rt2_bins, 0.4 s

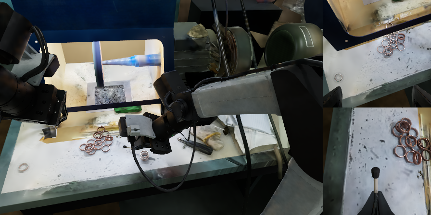R 295 -30 72, 13 63 -76, 97 10 24, 2. L 286 155 223, 50 -13 -85, -25 -97 0, 72. Camera -78 -2 564, 72 -17 -68, -16 -98 7

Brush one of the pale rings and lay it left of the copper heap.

0 131 115 132 153 135 104 255 131 90 102 128 126 112 99
